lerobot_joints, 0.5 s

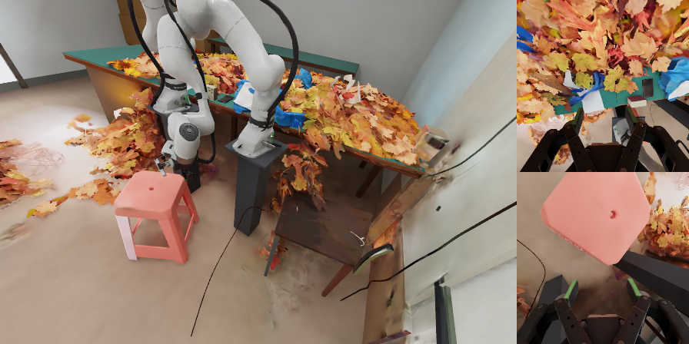R joints 107 51 37 -138 -110 129 76, -326 -75 151, 10 42 -90, 23 87 43, 86. L joints 32 -31 -8 -138 -6 112 29, 379 457 642, 9 0 -100, 0 -100 0, 77. Camera -762 -730 832, 67 35 -65, 55 -83 12
{"right_j1.pos": 107.4, "right_j2.pos": 50.9, "right_j3.pos": 37.0, "right_j4.pos": -137.8, "right_j5.pos": -109.9, "right_j6.pos": 128.7, "right_j7.pos": 76.4, "right_grip.pos": 100, "left_j1.pos": 32.4, "left_j2.pos": -31.0, "left_j3.pos": -7.9, "left_j4.pos": -138.0, "left_j5.pos": -6.5, "left_j6.pos": 111.8, "left_j7.pos": 29.5, "left_grip.pos": 90}

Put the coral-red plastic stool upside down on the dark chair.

{"right_j1.pos": 129.0, "right_j2.pos": 64.5, "right_j3.pos": 33.9, "right_j4.pos": -130.6, "right_j5.pos": -117.8, "right_j6.pos": 106.2, "right_j7.pos": 87.7, "right_grip.pos": 100, "left_j1.pos": 32.4, "left_j2.pos": -31.0, "left_j3.pos": -7.9, "left_j4.pos": -138.0, "left_j5.pos": -6.5, "left_j6.pos": 111.8, "left_j7.pos": 29.5, "left_grip.pos": 90}
